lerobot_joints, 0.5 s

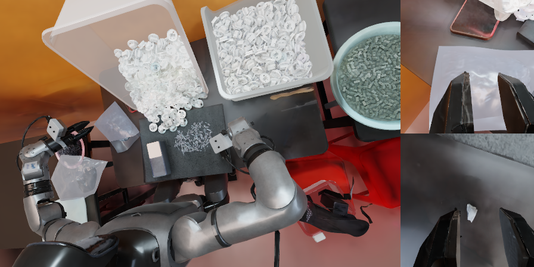R joints -88 -91 116 -16 14 6 43, 193 -260 43, -3 4 -100, 96 26 -2, 29. L joints -38 76 -26 23 -40 16 -62, 331 244 115, 44 -62 -65, -81 -59 1, 20. Camera 181 -269 696, 7 20 -98, -20 -96 -21
{"right_j1.pos": -87.8, "right_j2.pos": -90.8, "right_j3.pos": 116.3, "right_j4.pos": -16.4, "right_j5.pos": 14.2, "right_j6.pos": 6.4, "right_j7.pos": 42.9, "right_grip.pos": 37, "left_j1.pos": -38.5, "left_j2.pos": 76.3, "left_j3.pos": -26.0, "left_j4.pos": 23.4, "left_j5.pos": -40.5, "left_j6.pos": 15.9, "left_j7.pos": -62.1, "left_grip.pos": 25}

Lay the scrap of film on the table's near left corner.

{"right_j1.pos": -85.8, "right_j2.pos": -88.7, "right_j3.pos": 116.9, "right_j4.pos": -12.1, "right_j5.pos": 14.6, "right_j6.pos": 4.7, "right_j7.pos": 41.8, "right_grip.pos": 37, "left_j1.pos": -38.5, "left_j2.pos": 76.3, "left_j3.pos": -26.0, "left_j4.pos": 23.4, "left_j5.pos": -40.5, "left_j6.pos": 15.9, "left_j7.pos": -62.1, "left_grip.pos": 25}
